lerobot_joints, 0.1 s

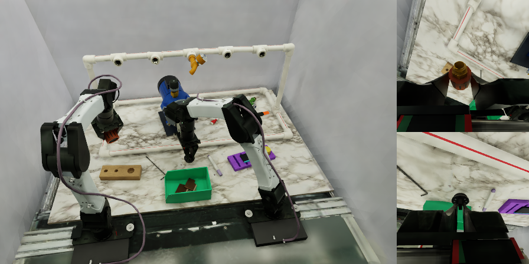R joints 42 123 98 -61 -1 26, 277 -28 62, 2 5 -100, 27 -96 -4, 9. L joints -9 90 78 -54 -18 -35, 346 291 171, 43 26 -86, 51 -86 0, 52. Camera -425 22 886, 71 -9 -70, -12 -99 0
{"right_j1.pos": 41.7, "right_j2.pos": 123.3, "right_j3.pos": 97.7, "right_j4.pos": -61.3, "right_j5.pos": -0.8, "right_j6.pos": 26.4, "right_grip.pos": 10, "left_j1.pos": -8.8, "left_j2.pos": 90.0, "left_j3.pos": 78.1, "left_j4.pos": -54.2, "left_j5.pos": -18.3, "left_j6.pos": -35.5, "left_grip.pos": 60}

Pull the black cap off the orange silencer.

{"right_j1.pos": 42.4, "right_j2.pos": 125.6, "right_j3.pos": 96.8, "right_j4.pos": -60.5, "right_j5.pos": 0.5, "right_j6.pos": 27.5, "right_grip.pos": 0, "left_j1.pos": -8.8, "left_j2.pos": 90.3, "left_j3.pos": 78.1, "left_j4.pos": -54.3, "left_j5.pos": -17.9, "left_j6.pos": -35.6, "left_grip.pos": 12}
